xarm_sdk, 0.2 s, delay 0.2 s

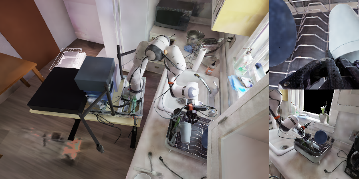R 474 -344 101, 7 -78 -62, -97 9 -22, 7. Camera 93 -809 1097, -8 61 -79, 99 13 0
arm.set_servo_cartesian([473.9, -344.1, 100.9, -160.6, -49.0, -110.0])
arm.set_gripper_position(69)

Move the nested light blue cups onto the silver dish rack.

arm.set_servo_cartesian([472.5, -343.3, 96.9, -161.4, -48.7, -109.3])
arm.set_gripper_position(259)
